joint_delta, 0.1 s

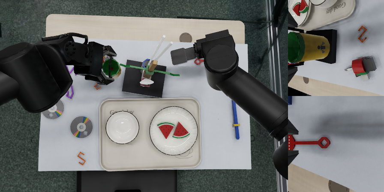R joints -52 -30 83 -64 35 34 69, 492 -297 63, 6 -35 -93, 98 19 -1, 28. L joints -64 43 -86 -101 -153 -35 43, 422 61 188, -1 -53 -85, 100 -8 4, 67. Camera 298 16 867, 6 -8 -100, 1 -100 8

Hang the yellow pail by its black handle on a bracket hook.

R500500500500500500500501 L474472479540478528554459
